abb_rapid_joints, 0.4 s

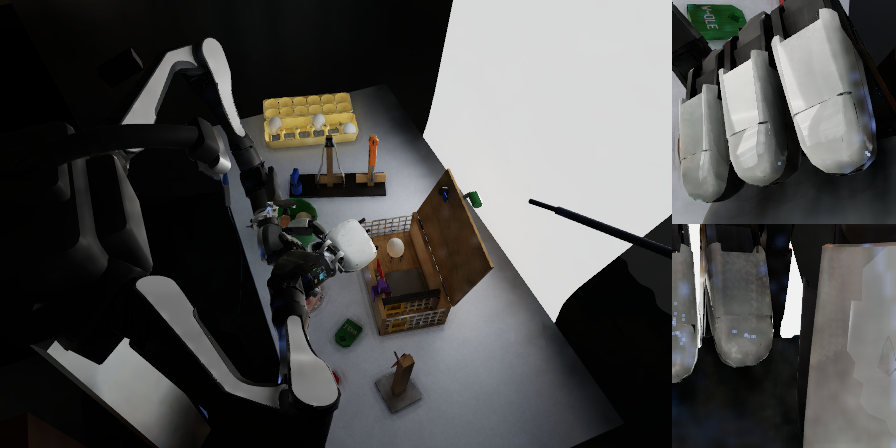R joints -31 -56 24 68 50 -96, 323 -14 160, -8 86 -50, -100 -10 -1, 12, tips 34 90 67, 35 53 72, 22 72 5, 35 72 -11, 51 70 -24. L joints 56 -69 53 -122 42 -17, 318 3 128, 86 -41 -30, -50 -79 -36, 32, tips 37 -100 72, 37 -42 74, 19 -71 12, 34 -70 -2, 41 -78 -26. Camera 122 -570 1023, 22 56 -80, 93 -37 0
T_ROB_R: MoveAbsJ [-30.8,-55.9,24.0,67.6,50.1,-95.8], vmax, fine, tool0;
T_ROB_R: g_MoveTo 11.8;
T_ROB_R: Set_thumb [34.4,90.5,67.0];
T_ROB_R: Set_index [35.0,52.7,72.0];
T_ROB_R: Set_middle [21.9,72.1,4.6];
T_ROB_R: Set_ring [34.9,72.2,-10.7];
T_ROB_R: Set_little [50.6,69.8,-23.6];
T_ROB_L: MoveAbsJ [55.9,-68.7,52.9,-122.0,42.2,-16.7], vmax, fine, tool0;
T_ROB_L: g_MoveTo 32.1;
T_ROB_L: Set_thumb [36.7,-100.1,72.3];
T_ROB_L: Set_index [37.0,-41.6,73.8];
T_ROB_L: Set_middle [19.4,-70.6,11.9];
T_ROB_L: Set_ring [34.3,-70.2,-2.3];
T_ROB_L: Set_little [41.0,-78.1,-26.3];

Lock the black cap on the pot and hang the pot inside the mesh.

T_ROB_R: MoveAbsJ [-30.6,-55.8,24.1,67.4,50.0,-95.4], vmax, fine, tool0;
T_ROB_R: g_MoveTo 0.0;
T_ROB_R: Set_ring [34.9,72.1,-10.8];
T_ROB_L: MoveAbsJ [56.0,-68.8,53.2,-122.0,42.3,-16.7], vmax, fine, tool0;
T_ROB_L: g_MoveTo 59.6;
T_ROB_L: Set_thumb [35.1,-108.9,74.1];
T_ROB_L: Set_index [36.8,-34.8,75.8];
